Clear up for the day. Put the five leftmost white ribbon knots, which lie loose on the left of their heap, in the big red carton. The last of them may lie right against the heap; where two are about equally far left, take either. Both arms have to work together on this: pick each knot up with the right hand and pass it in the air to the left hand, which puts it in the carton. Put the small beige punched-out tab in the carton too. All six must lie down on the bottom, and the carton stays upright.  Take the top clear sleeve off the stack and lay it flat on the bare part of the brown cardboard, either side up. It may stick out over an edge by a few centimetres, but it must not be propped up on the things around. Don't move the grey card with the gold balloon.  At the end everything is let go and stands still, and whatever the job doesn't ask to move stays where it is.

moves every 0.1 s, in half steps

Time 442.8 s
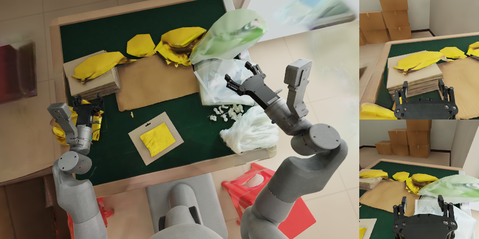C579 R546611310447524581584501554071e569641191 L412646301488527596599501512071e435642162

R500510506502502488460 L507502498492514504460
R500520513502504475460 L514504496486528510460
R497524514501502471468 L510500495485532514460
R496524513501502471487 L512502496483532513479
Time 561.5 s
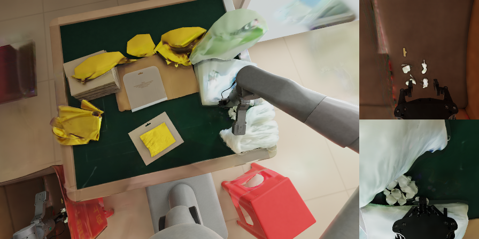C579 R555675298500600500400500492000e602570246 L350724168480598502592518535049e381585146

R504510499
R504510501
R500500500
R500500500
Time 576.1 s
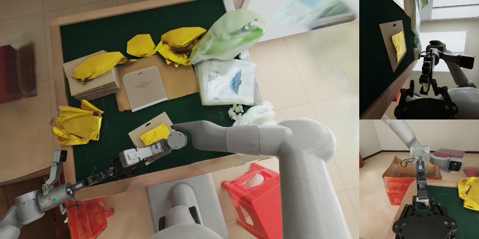C579 R440645230410514458458499591026e572600254 L442646230590514541513401506042e380581147

L506500502500500500460
L500500500500500500469
L500500500500500500483
L500500500500500500483
L500500500500500500483
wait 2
R500500500498500499518
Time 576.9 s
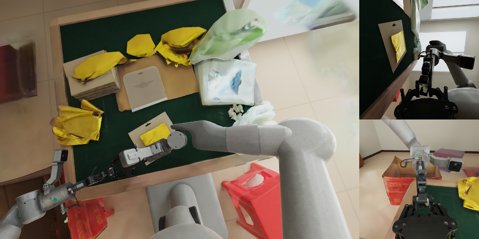C579 R440645230410514459458499591027e572600254 L443646230590514541513401506018e380581147

R500500500498500499518
R500502500500500500515
hold
hold
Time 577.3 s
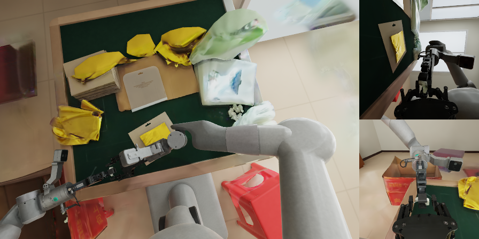C579 R440646230410514459458499591042e572600254 L443646230590514541513401506017e380581147

hold
hold
R520500509 L478500489
R539500517 L456500479
R552498528499502497500 L435506472497498508488
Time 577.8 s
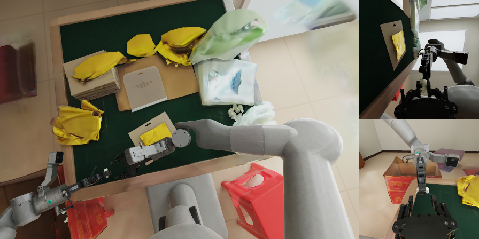C579 R444646232410514458458500591042e575599253 L439645228590513541512401505013e380580146

R556492529500502494500 L432508469495498515488
R558486530504506489500 L430508468491498520488
R556482529507508485500e566466486 L430506470492498525490
R554478528507508485500e565466482 L430504470493498527490
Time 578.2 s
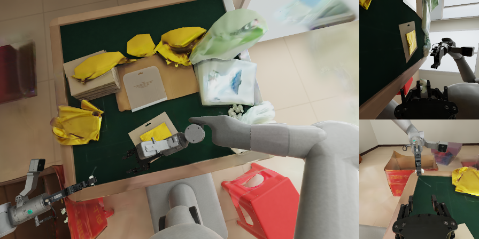C579 R456643238410523462461501592042e587592251 L424647221586529541528404511013e381571141

R553476530507508485500 L430504470491498527490
R554476528508508484500 L432504471491498527490
R554474528508510484500 L430504470491498527490
R552476528507508485500 L428504470491498527490
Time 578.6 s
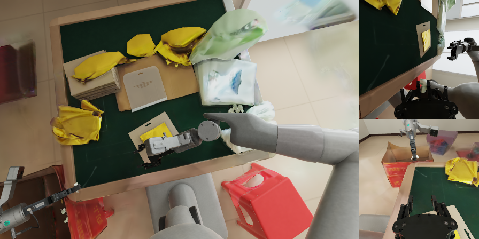C579 R467639243412535468467501594042e598585247 L411648215579547539545412517013e383564137

R550478527506508487500 L428504470491498527490
R539484521506506489500e536484474 L430504470493498527490
R528486516504504493500e528490478 L430504470493498527490
R515492507 L430506470491498527490
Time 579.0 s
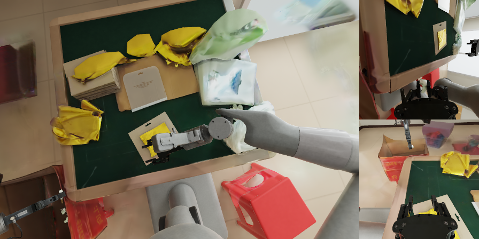C579 R474637246413541473470500595042e604581243 L399649209570562537558422521013e384559134

R505496504 L430506470491498527490
L430508470491498528490
L430512468491498528490e509470497
L432516469491498528490e509472499
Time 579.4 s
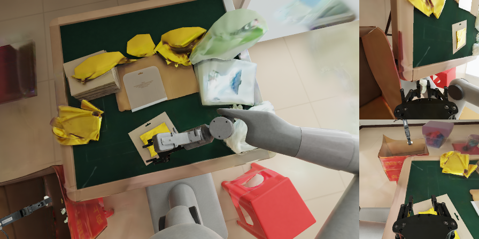C579 R474636247413541473470500595042e604581243 L383652203554578532574438527013e386553132

L435522466490498530490
L437526468489498532490
L441530468489498532490
L447536470490498530490
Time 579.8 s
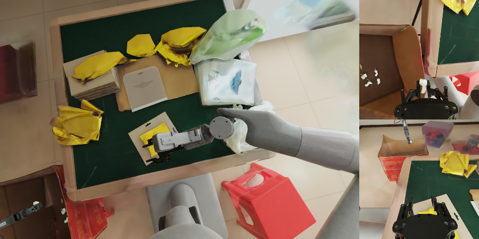C579 R474636247413542473470500596042e604581243 L370658197533591527586459531013e388551132

L449540470490498530490
L454546472491500522490
L460550474493500515490
L462560475494500513490
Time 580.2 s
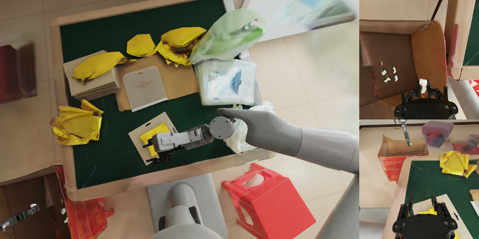C579 R474636247413542473470500596042e604580243 L360668192519596522591475533013e387552133

L465562473491500514490
L470566475491500514490
L475566479492500512490
L481570481492500510490
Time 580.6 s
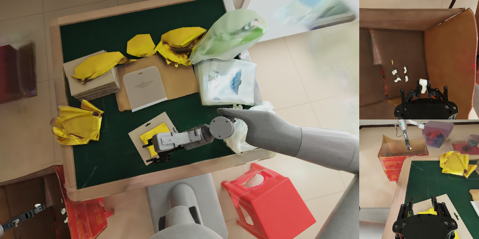C579 R474636247413542473470500596042e604580243 L354680188509598517593486534013e384559136

L483570482494498511490
L487572481494498513490
L489572482492500510490
L492574485493500508490
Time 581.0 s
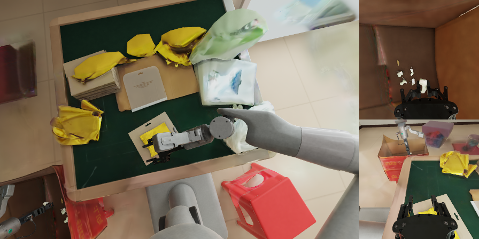C579 R474636247413542473470500596042e604580243 L351693186501599513594494535013e382566139

L490574486492500510490
L492574485492500510490
L492574485494500511490
L491574482494500513490
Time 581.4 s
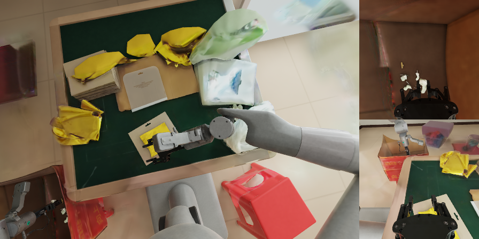C579 R474636247413542473470500596042e604580243 L348709184492599509594504535013e381577144

L491572482492500510490
L492572485492500510490
L490572486494500513490
L492574485494500511490
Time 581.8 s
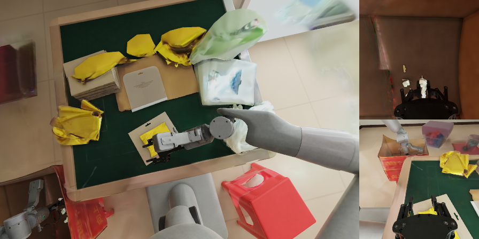C579 R474636247413542473470500596042e604580243 L346723182484599505593513535013e382589148

L491574482492500510490
L490572484492500510490
L492570487494500511490
L492556487495500509490
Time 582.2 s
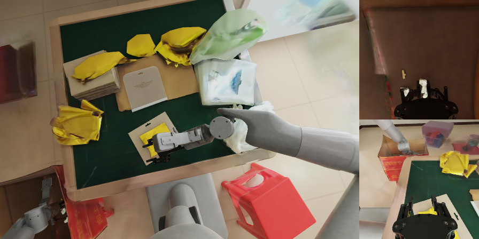C579 R474636247413542473470500596042e604580243 L344737180477597502592521534013e385602153

L494544485494500506490
L494524492497500503528
L499510496499500502528
L497500495499500502522
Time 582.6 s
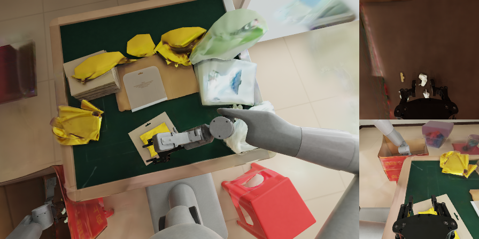C579 R474636247413542473470500596042e604580243 L343741179474597500591524534036e388607156

L500500494498500499506
hold
hold
hold
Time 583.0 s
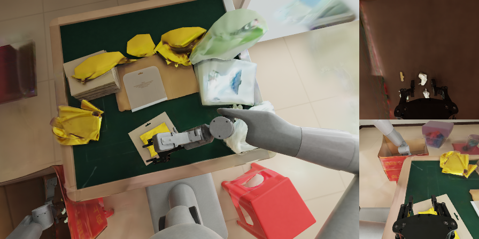C579 R474636247413542473470500596042e604580243 L344742179475597500591524534039e387606155

L500474500
L500450500
L502432501503500497500
L510428501505500491500
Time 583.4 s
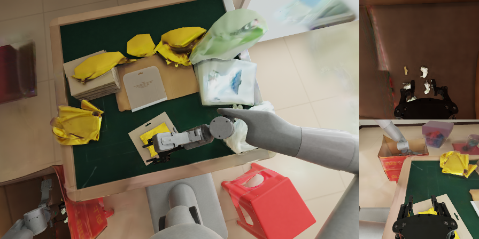C579 R474636247413542473470500596042e604580243 L344732178476597500592522533039e384597151

L509426499506500489500
L510428501506500487500
L513428500506498487500
L513426500506498487500
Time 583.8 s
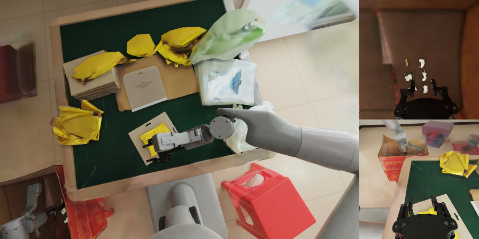C579 R474636247413542473470500596042e604580243 L346719178484599504593514534039e381584146

L508452503504500493500
L506452502504500493500
L514440503506500489500
L507424498506500489500
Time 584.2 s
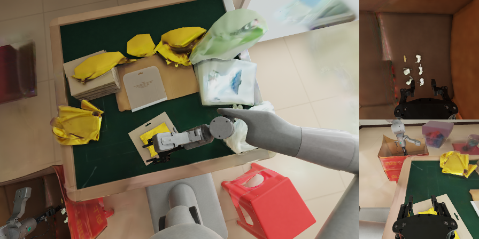C579 R474636247413542473470500596042e604580243 L349706177491599507594506535039e381573141

L508452503504500493500
L508454503505498491500
L514440503506500487500
L507424498506500489500
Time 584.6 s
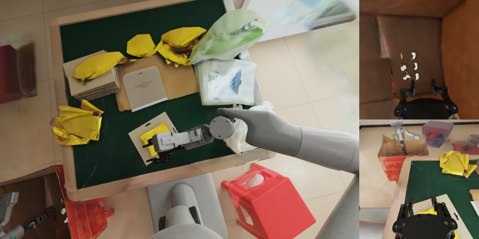C579 R474636247413542473470500596042e604580243 L351696177498599510594498535039e382564139

L506452500503500492500
L506454502503500492500e506460502
L512440502506500489500e510448501
L510426495506500489500
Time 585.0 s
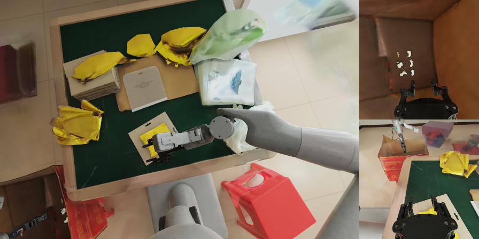C579 R474636247413542473470500596042e604580243 L353683177506599514593490535039e384554137

L508454496503500492500
L506454500503500492500
L513440500506500489500
L507428498506498489500
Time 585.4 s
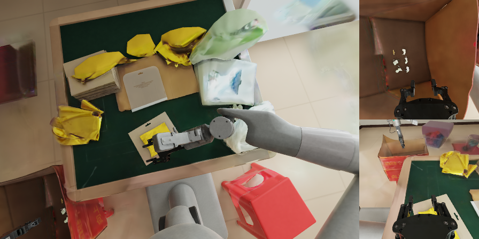C579 R474636247413542473470500596042e604580243 L355674177512598516592483534039e387547136

L504458499504500495500
L506464502504500495500
L510460501504500493500
L504458499502500494500
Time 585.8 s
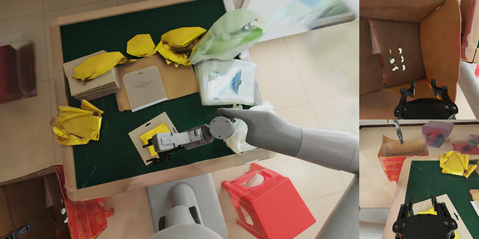C579 R474636247413542473470500596042e604580243 L356664176517597519591477534039e390542135

L506466502502500494500e511492485
L503480503e508500484
L501482503503500497500
L504482499
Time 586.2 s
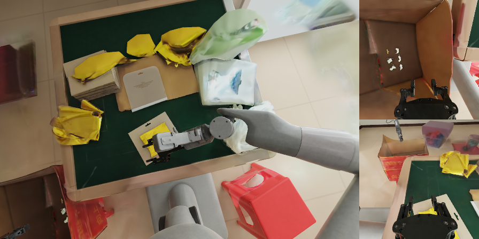C579 R474636247413542473470500596042e604580243 L357659177520596520591474534039e391540133

L501484498
L504486501501500496500
L504486501
L500486500e507502485
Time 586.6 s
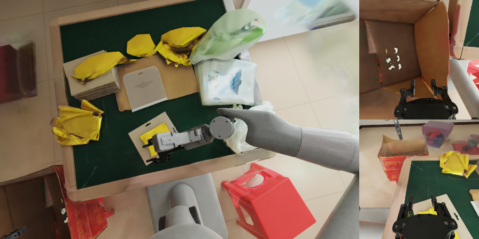C579 R474636247413542473470500596042e604580243 L358657176521596520590473534039e392539132

L500486500501500498500e508504484
L503490505
hold
hold
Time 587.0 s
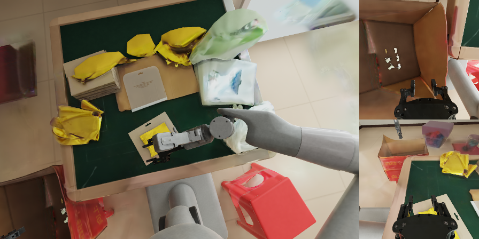C579 R474636247413542473470500596042e604580243 L358655177522595521590472533039e393540131

hold
hold
hold
hold
